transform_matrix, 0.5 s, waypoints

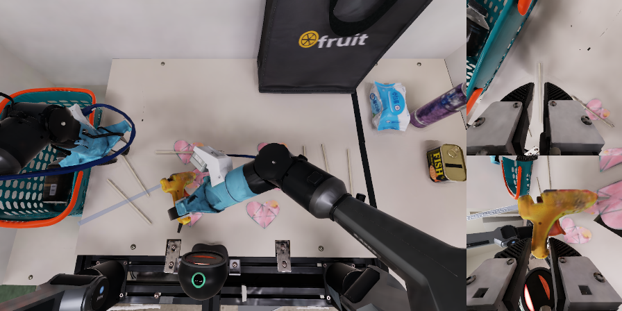R 154 89 111, -26 76 -59, 29 -52 -80, 32. L 302 290 42, 8 5 -100, 61 -79 0, 17. Camera 143 -25 585, 28 1 -96, 1 -100 -1
right matrix: 0.919 0.293 -0.262 0.154 0.383 -0.520 0.763 0.089 0.087 -0.802 -0.591 0.111; gripper: 0.032
left matrix: 0.786 0.614 0.078 0.302 0.611 -0.790 0.054 0.290 0.095 0.005 -0.996 0.042; gripper: 0.017

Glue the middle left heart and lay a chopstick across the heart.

right matrix: 0.919 0.295 -0.263 0.155 0.385 -0.519 0.763 0.089 0.088 -0.802 -0.591 0.084; gripper: 0.000
left matrix: 0.791 0.612 0.000 0.316 0.612 -0.791 0.002 0.304 0.001 -0.001 -1.000 0.007; gripper: 0.018
